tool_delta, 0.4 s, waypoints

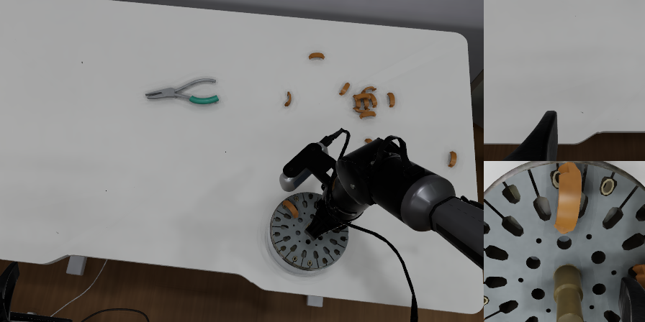R 150 674 150, 1 100 -1, 73 0 68, 10. L -326 508 45, 3 68 74, 100 5 -8, 100. Camera 787, 0 94 34, 100 0 0

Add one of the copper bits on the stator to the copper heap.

R509517476500500502490
